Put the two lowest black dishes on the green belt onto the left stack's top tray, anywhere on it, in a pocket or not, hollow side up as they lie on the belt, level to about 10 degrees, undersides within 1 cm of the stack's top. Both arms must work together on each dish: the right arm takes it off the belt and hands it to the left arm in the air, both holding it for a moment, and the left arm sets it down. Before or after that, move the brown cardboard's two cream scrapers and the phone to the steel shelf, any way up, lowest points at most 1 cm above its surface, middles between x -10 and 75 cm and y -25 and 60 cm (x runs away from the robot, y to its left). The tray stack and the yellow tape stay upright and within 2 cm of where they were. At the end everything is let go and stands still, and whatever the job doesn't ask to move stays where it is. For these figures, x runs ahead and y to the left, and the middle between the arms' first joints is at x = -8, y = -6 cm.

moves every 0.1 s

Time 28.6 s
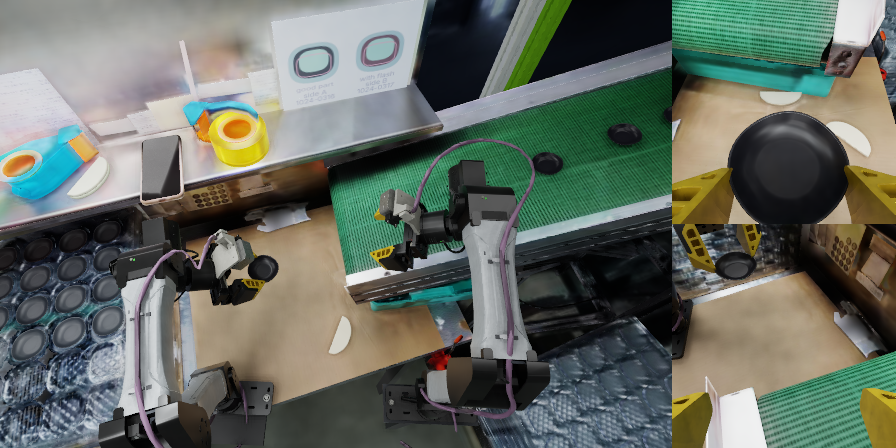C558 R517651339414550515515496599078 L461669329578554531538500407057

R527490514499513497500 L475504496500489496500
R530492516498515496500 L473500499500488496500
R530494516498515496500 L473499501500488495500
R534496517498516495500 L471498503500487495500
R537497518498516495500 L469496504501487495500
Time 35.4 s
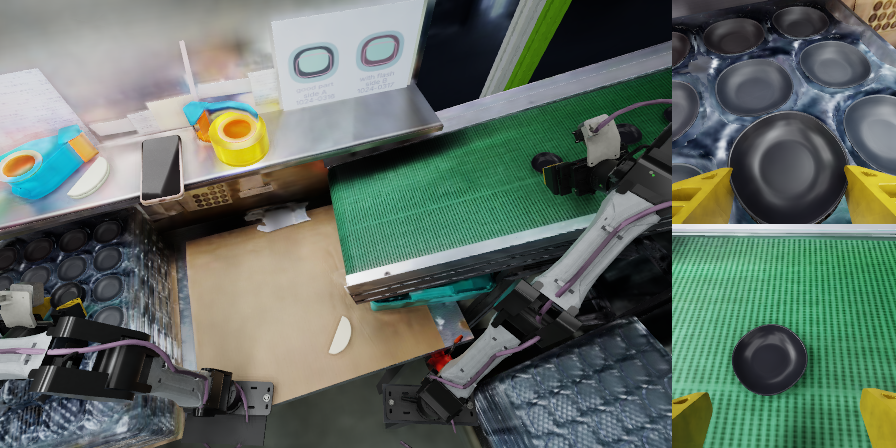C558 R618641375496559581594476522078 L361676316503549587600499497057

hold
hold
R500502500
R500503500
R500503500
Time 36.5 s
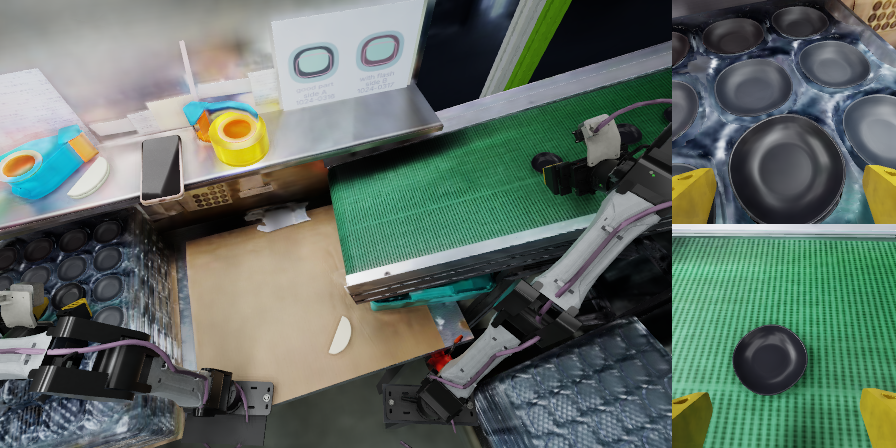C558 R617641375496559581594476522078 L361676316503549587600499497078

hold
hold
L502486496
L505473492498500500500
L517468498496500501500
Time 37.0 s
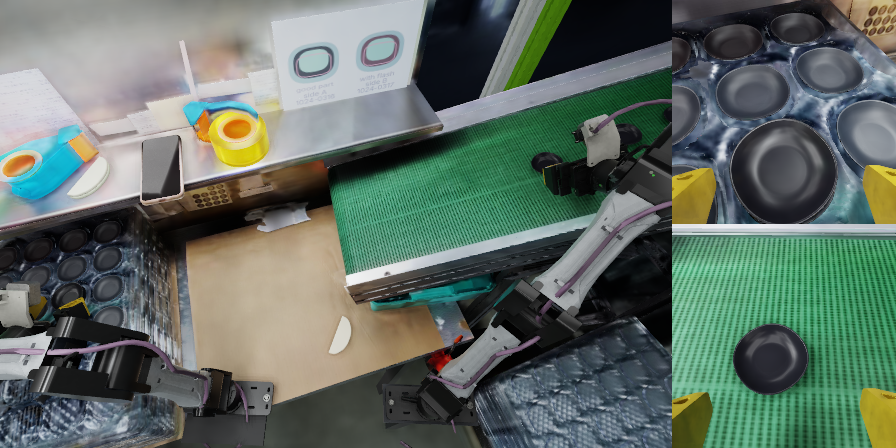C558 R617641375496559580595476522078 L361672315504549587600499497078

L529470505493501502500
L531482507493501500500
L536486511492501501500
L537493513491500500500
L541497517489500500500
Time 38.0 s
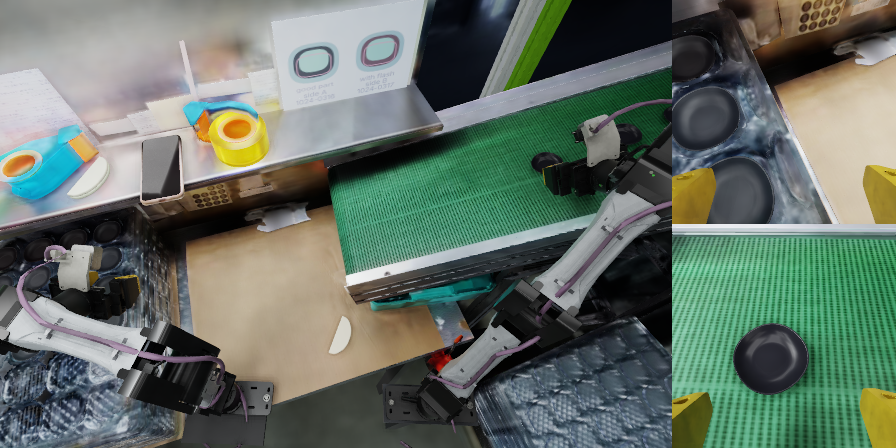C558 R617641375496559580595476522078 L390667325510564577599498489078

L520500510494496505500
L522503510493495505500
L528505513492496505500
L531504514493496506500
L528505513494495506500
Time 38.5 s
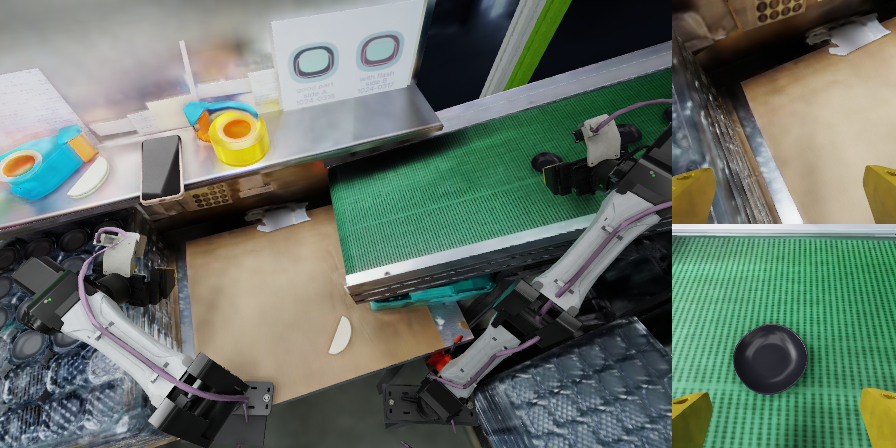C558 R617641375496559581595476522078 L407670330512571569599498485078

L520506511495494505500
L519508511496493505500
L519509512496493506500
L514506511498493506500
L513505512499493506500
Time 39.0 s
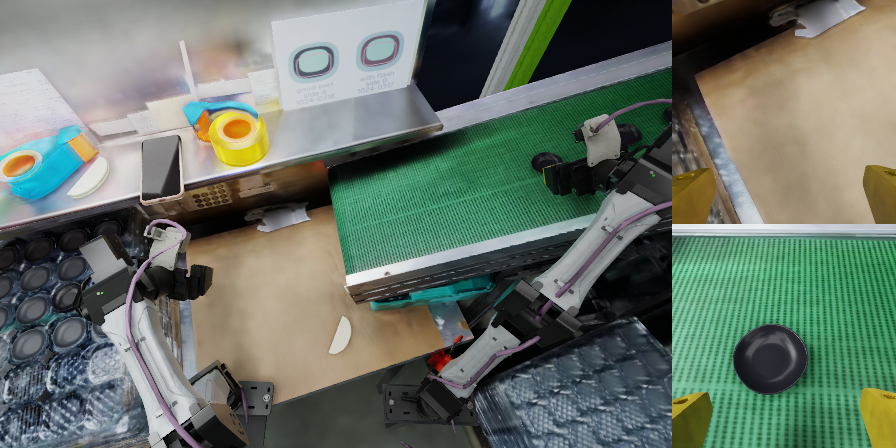C558 R617641375496559581595476522078 L422676333514578561598496482078

L513507514500492506500
L511506513501493506500
L512506513503492506500
L513505515504491506500
L511503515505492506500
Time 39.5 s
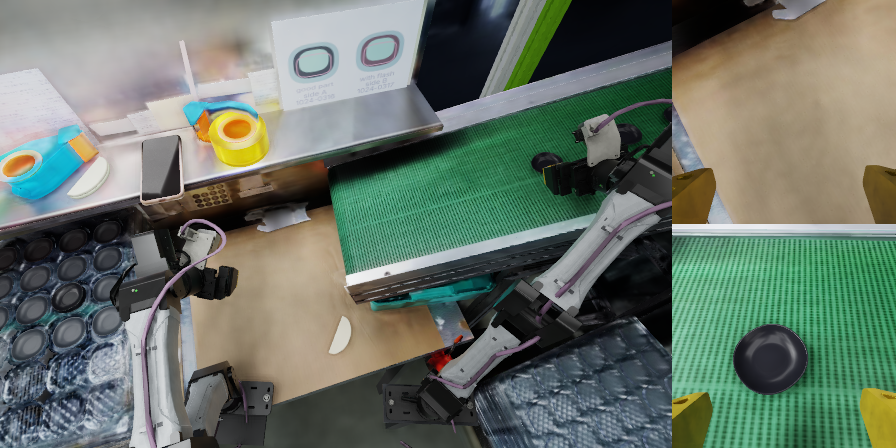C558 R617641375496559581595476522078 L434684335514583554598497479078

L513503517505492505500
L514504518506491505500
L513503518507492505500
L515504518507492504500
L517505519508491504500
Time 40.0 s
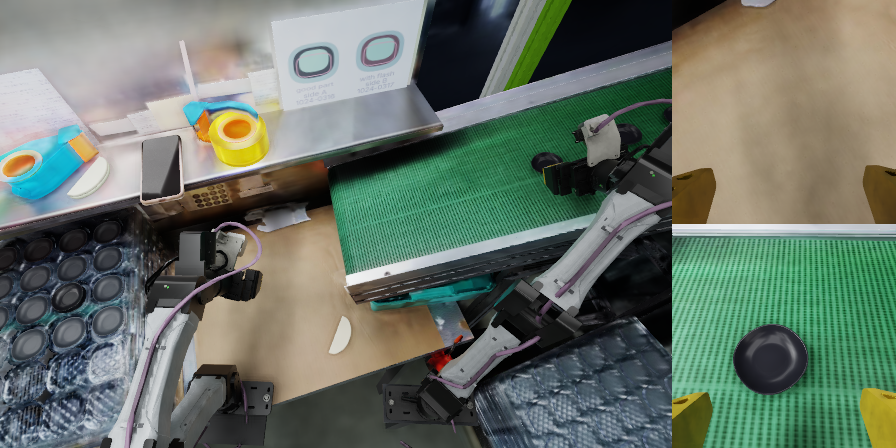C558 R617641375496559581594476522078 L444691336512585551598500478078

L517504519508492503500
L521506517508492502500
L522506517509491502500
L523506516509491502500
L526507513510492501500
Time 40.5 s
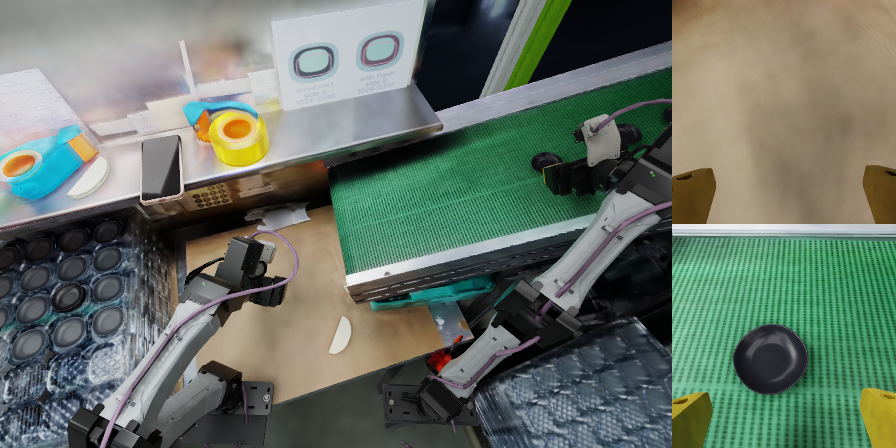C558 R617641375496559581594476522078 L457699335509587548597503475078

L526506511512491500500
L527506510512491500500
L527505507513491498500
L528505505514491497500
L527504503515492497500
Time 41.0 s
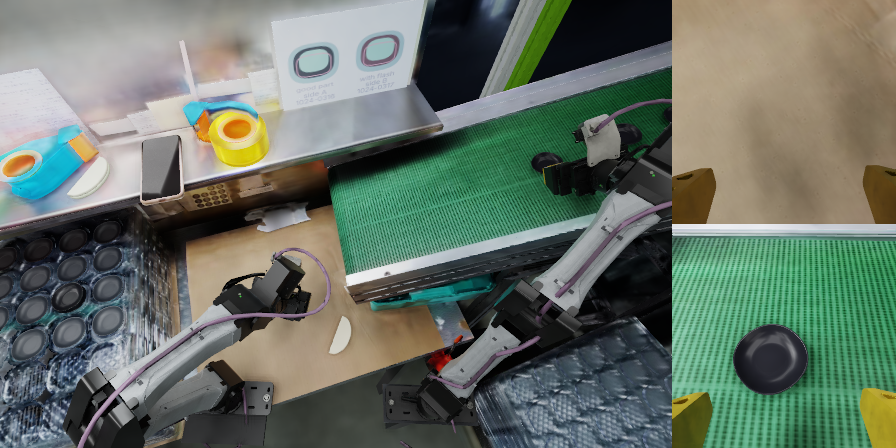C558 R617641375496559581594476522078 L469708330508586550596507473078

L528504500515492496500
L528504498516493494500
L527502498516493493500
L527501495517494492500
L529500493517494491500
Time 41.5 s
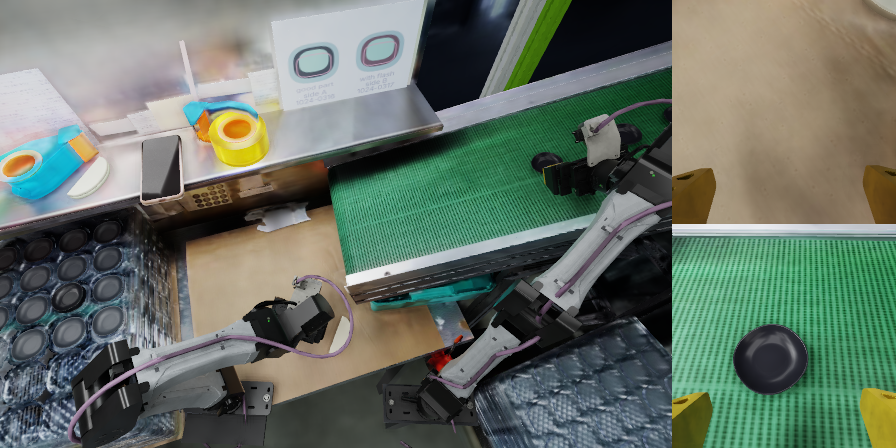C558 R617641375496559581594476522078 L479715322509583555595509471078

L527499493517495490500
L527498491517495489500
L528497489517496488500
L529497488516497488500
L525495491515496488500
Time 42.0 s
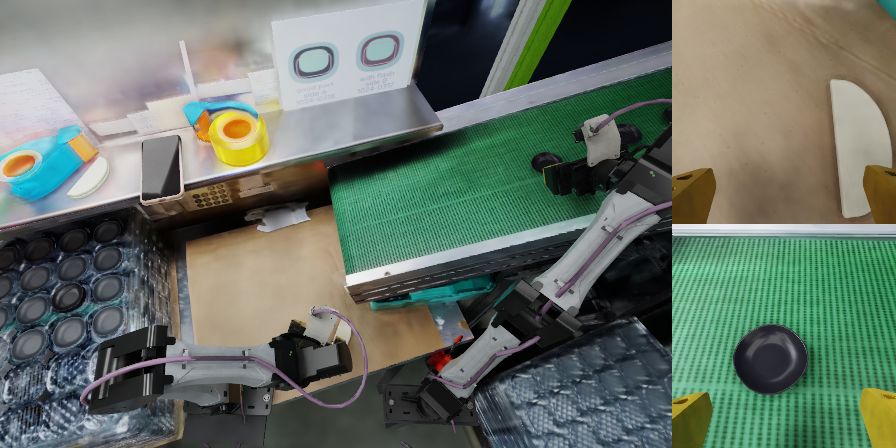C558 R617641375496559581594476522078 L489721311517577562593509464078

L521492495514495488500
L519490497513495488500
L516490499512495489500
L514490501511495490500
L513489502510496490500
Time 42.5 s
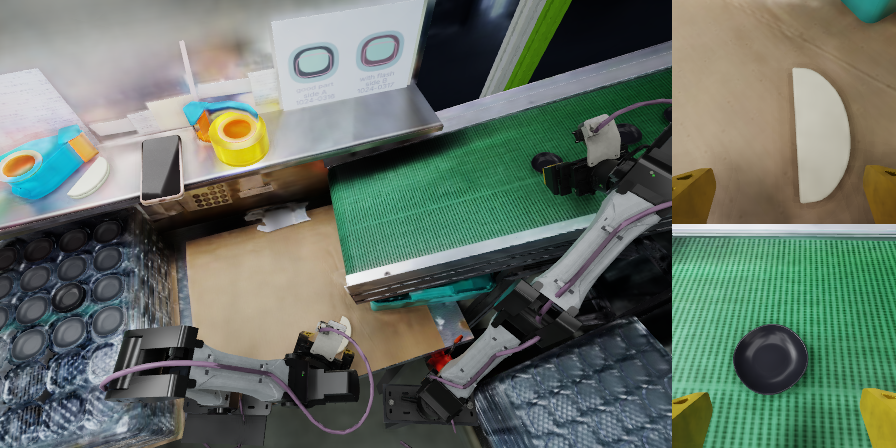C558 R617641375496559581594476522078 L494723306521571567593507463078

L512488503509496490500
L512488503509497491500
L512489502509497492500
L512489501509498492500
L511488503508497492500
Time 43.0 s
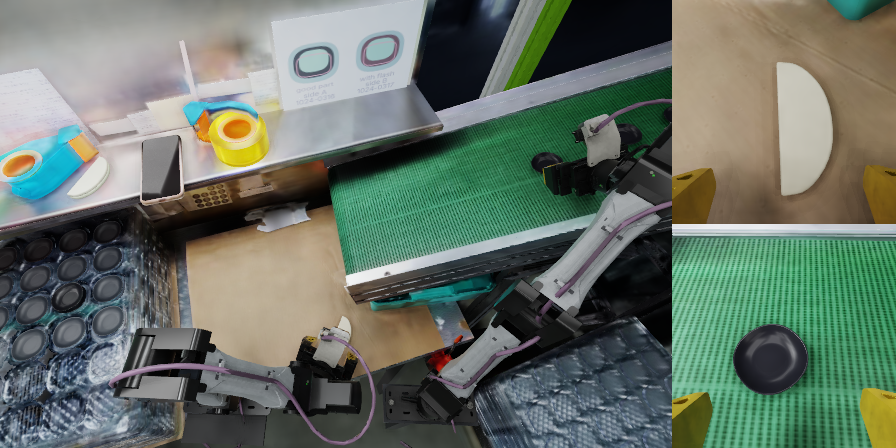C558 R617641375496559581594476522078 L497724303524569569592506462078

L510486506508496491500
L508486508507496492500
L508485507507497492500
L508486507507497493500
L507486507507497493500
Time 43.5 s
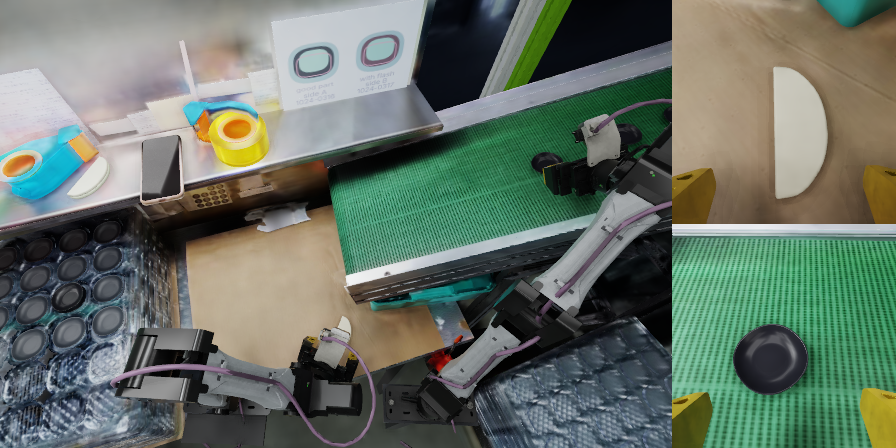C558 R617641375496559581594476522078 L497724303525567570593505463078

L506487506506497494500
L505490504504498495500
L504492503503499497500
L504494501
L503496500
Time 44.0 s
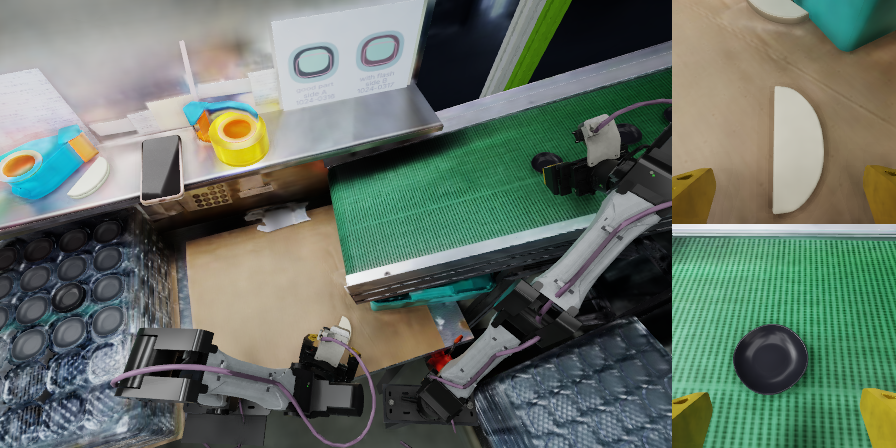C558 R617641375496559581594476522078 L499721305526562574594502465078

L502498500
hold
hold
hold
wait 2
R498505507 L503508507499500500494
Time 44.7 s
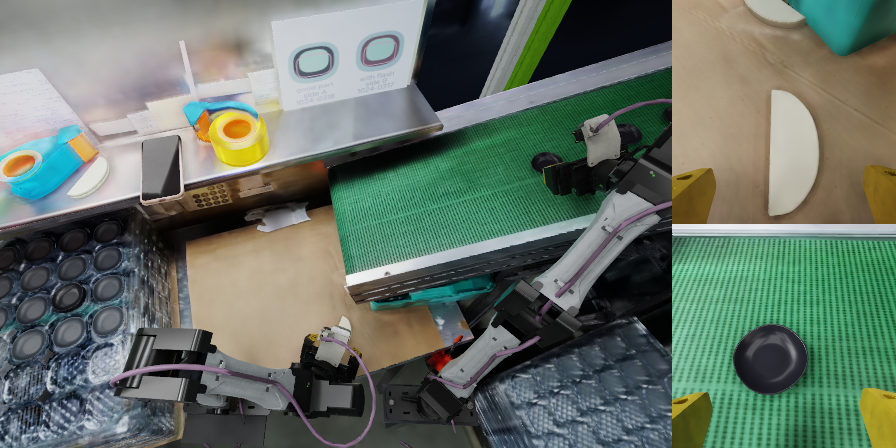C558 R617641375496559581595476522078 L499721305527561574594502465077

R497511514 L507514514500500500494
R496514518 L509521520499500501488
R494509519 L508528520498501503492
R495497513503501496500 L507523512498503503495
R497493509504502496500 L507522507498504501500
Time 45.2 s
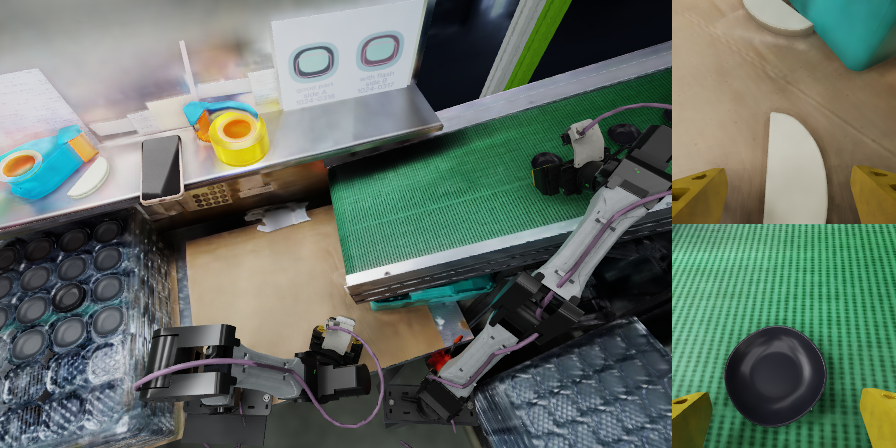C558 R617649381492561578595481525078 L502725312524561576595502468065

R498492506504502496500 L506522504498504501500
R497493504503502496500 L502523504497503502500
R495492503503502496500 L500518501497503502500
R494492501503502496500 L499512499497503501500
R495493499503502496500 L498511498498502502500
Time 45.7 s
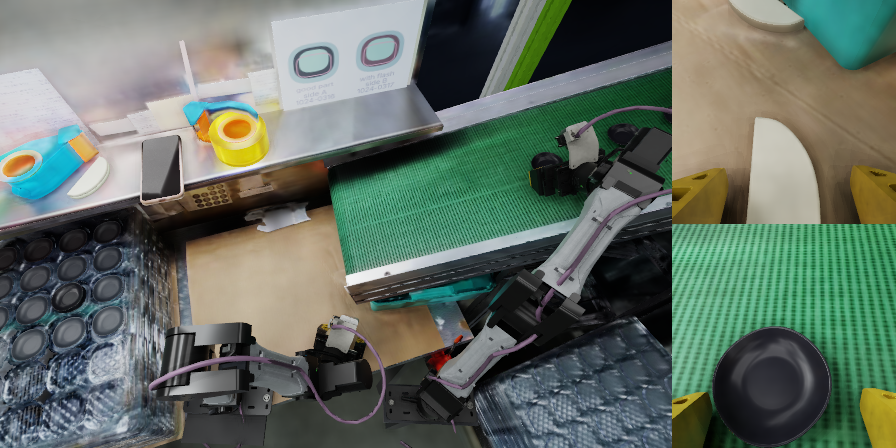C558 R617653383493561579595480524078 L504729314527560575594500466065

R496493499503501496500 L496511498498502503500
R497493499503501496500 L495511498498502503500
R497496499502501497500 L495511498498501503500
R496499499502501497500 L495510498498501503500
R496500499 L497507498
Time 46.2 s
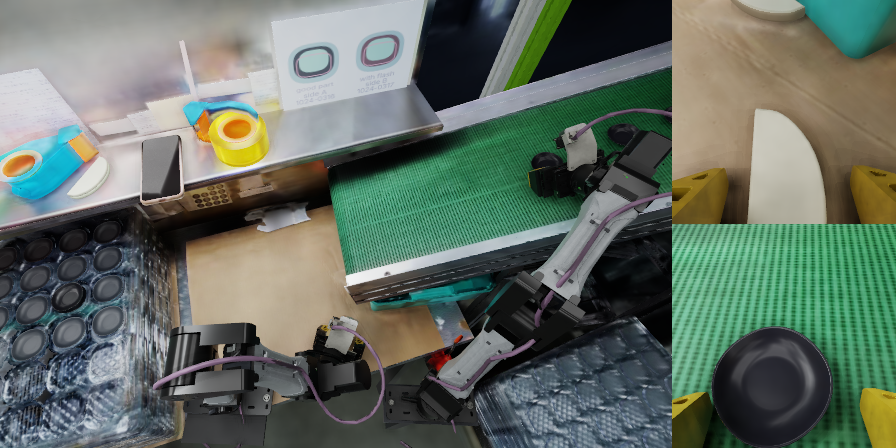C558 R617653383494559580594477524078 L504731313527562574594502465065

R496499499 L498503499
R496499499
R496499499 L499502499
R496499499 L499502499
R496499499
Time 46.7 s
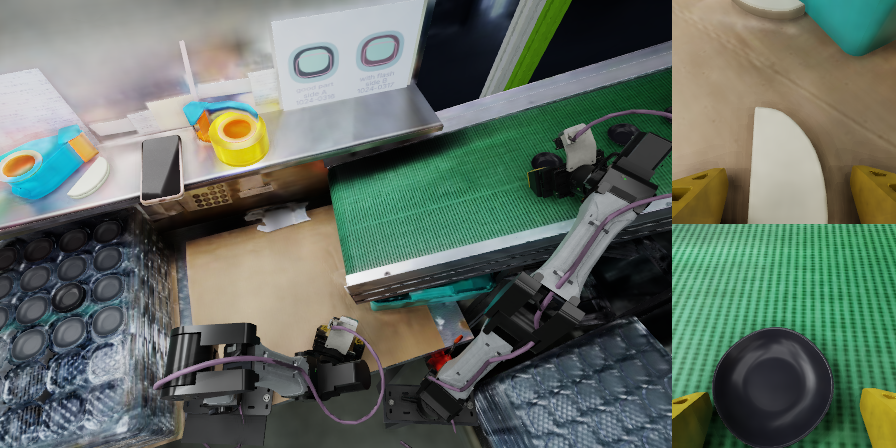C558 R617653383494558581594477523078 L504731313527562574594502465065

R497499499 L499502499
R498499498
R500499498
R500499498
hold
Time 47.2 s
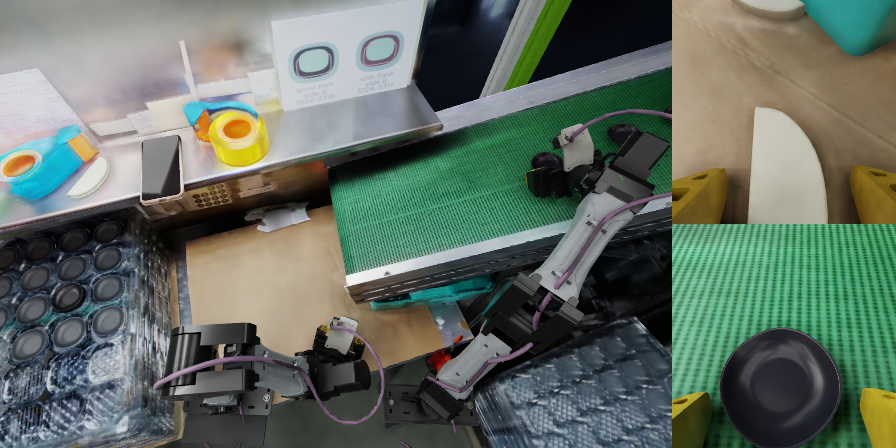C558 R616653383495559581594476523078 L504731313527562574594502465065

hold
hold
hold
R500499500500500500494 L499501500499500500494
R500499499500500500494 L499501500499500500494
R500499500500500500488 L499501499499500500488
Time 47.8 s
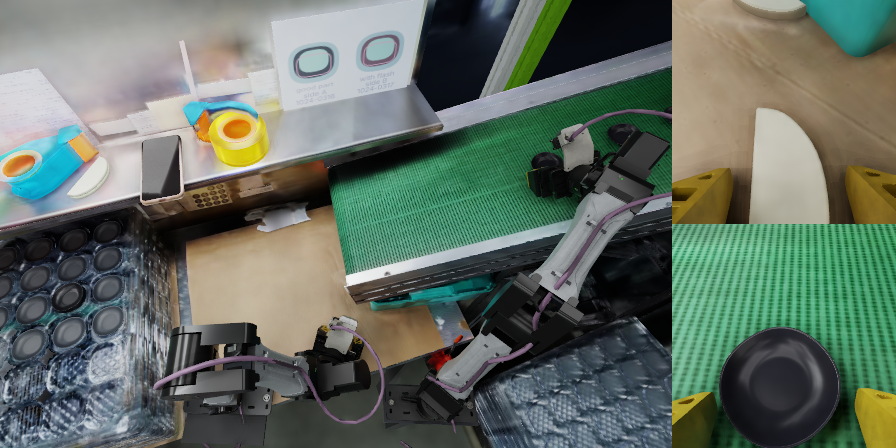C558 R616653383496559580594476523070 L503731314526561574594502465057

R500499500500500500488 L499501499499500500488
R500499500500500500488 L500501499499500500488
R500499500500500500488 L501501499499501500488
R500499500500500500488 L501500499499501500488
R500498500500500500488 L501500499499501500488
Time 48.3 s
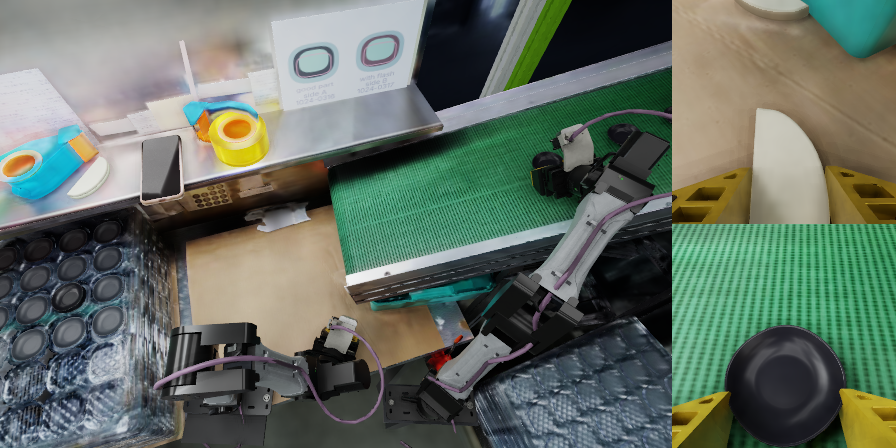C558 R616653383496559580595476523055 L503731314526561575594502466037

R500498500500500500494 L501500499499501500488
R500498500500500500494 L501500499499501500494
R500499501501500500494 L501500499499501500494
R500499502501500500504 L501500499499501500494
L501500499499501500504
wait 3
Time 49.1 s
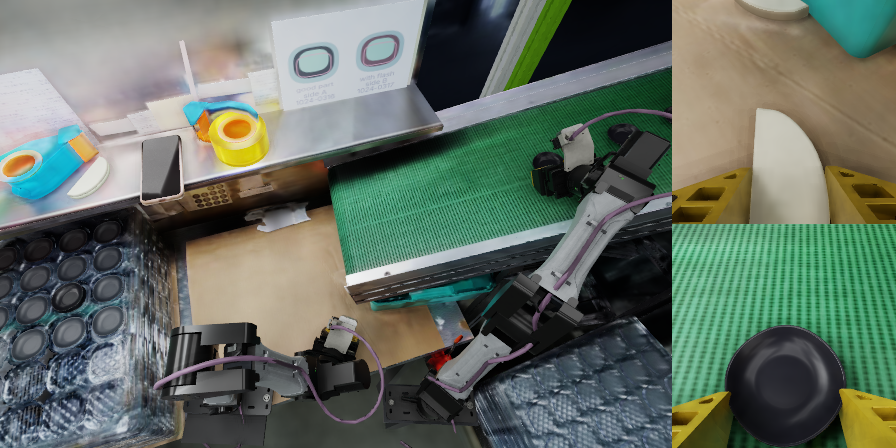C558 R616653382496560580595476522055 L503731314526561575594502466037

L500494500500500500500
L500487502
L500479502
L500471502
L502473504503498500500
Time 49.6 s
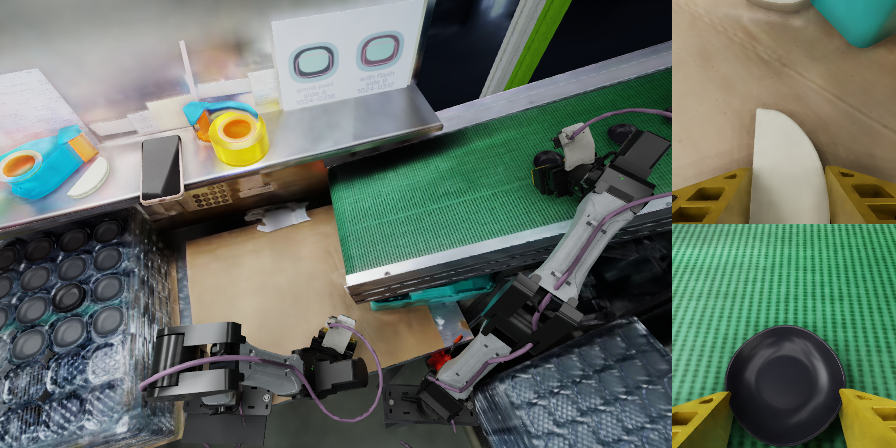C558 R616652383497559581595476522055 L502729312526566571593502464037

L505476506505498498500
L505483507505498498500
L504485507505498498500
L505484508506497497500
L506483508506497496500
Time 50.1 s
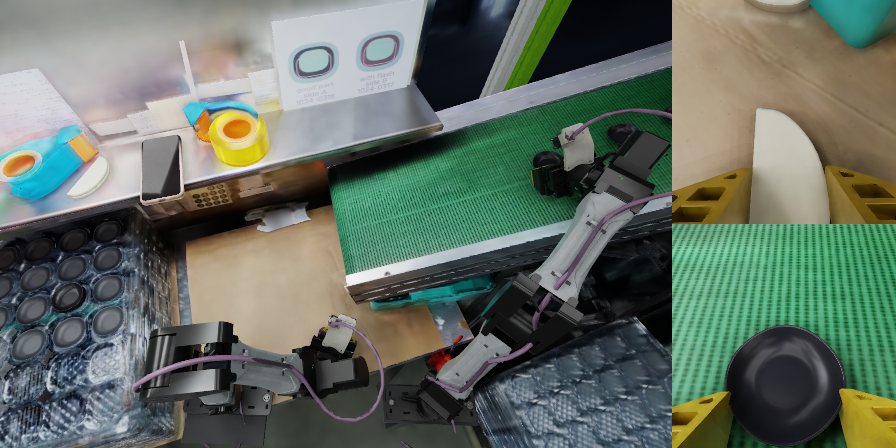C558 R616653383496559580595476522055 L502728312525567570593504463037

L506483508506497496500
L504485507506497496500
L501490506505498498500
L500495504503498499500
L500498502
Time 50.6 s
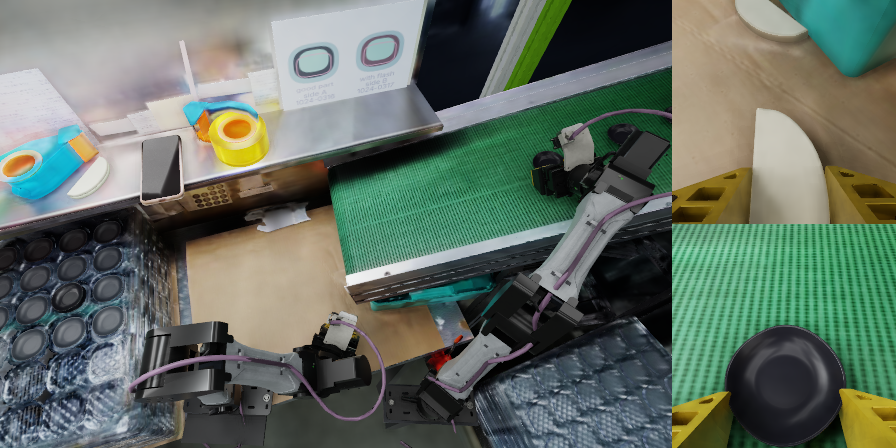C558 R616653383496559580595476522055 L503724314525563574594503466037

hold
hold
hold
hold
L488495503501498500500
R500499500 L474489507502495500500
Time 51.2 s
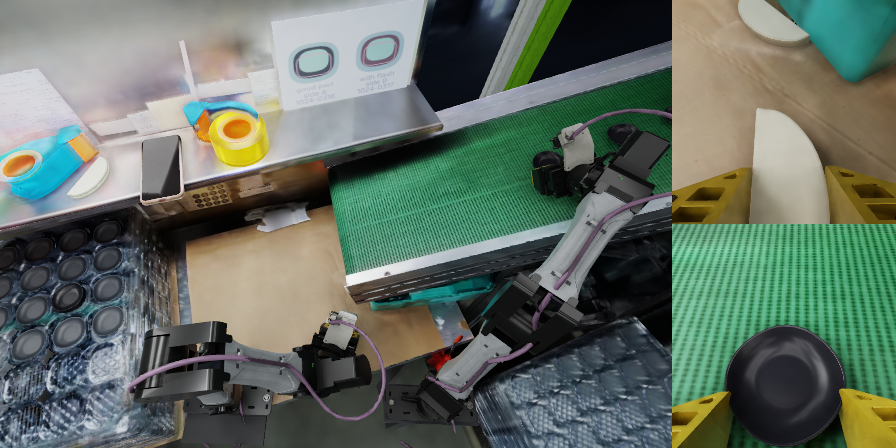C558 R616653383496559580595476522055 L502722315525561575594501467037

L465486509502494500500
L459485513502493503500
L459486516501492506500
L460485519500492508500
L469492512499495509500
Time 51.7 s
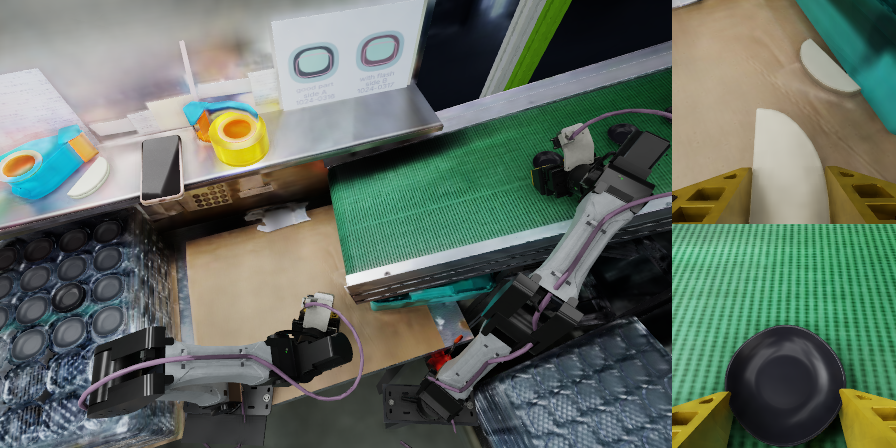C558 R616653383496559580595476522055 L492713322520558579598496478037

L476487512499497509500
L483481513498498508500
L485471519498497506500
L490477513498499505500
L494479510497502505500
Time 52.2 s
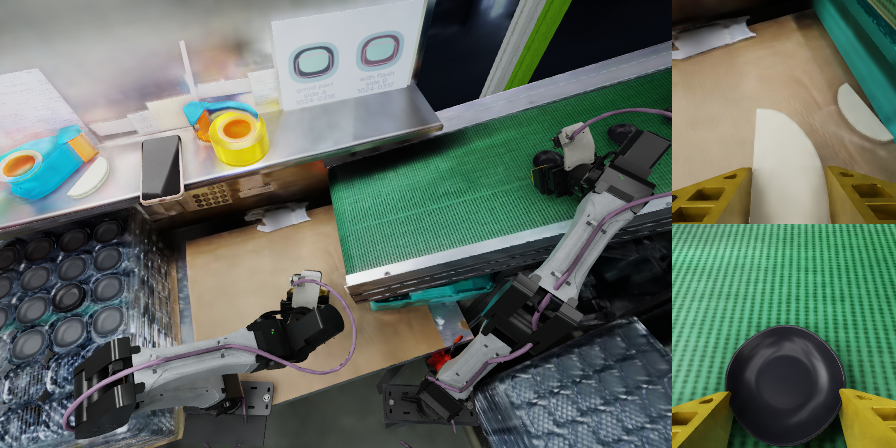C558 R616652383496559581595476522054 L484701331509556583599500489037

L496479509495503506500
L498471513495502505500
L501475509496503503500
R496496499 L502477507496504503500
R491491498500498500500 L502478507495504504500
